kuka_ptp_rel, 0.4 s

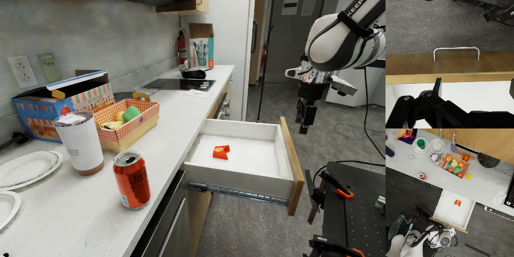R joints -26 -12 -9 -160 0 149 -50, 311 -209 219, 1 2 -100, -25 97 2, 88. Camera 294 497 543, 50 -73 -46, -84 -55 -4

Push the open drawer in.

PTP_REL {A1 -0.04, A2 6.94, A3 -1.61, A4 -0.89, A5 1.75, A6 7.52, A7 -3.57}
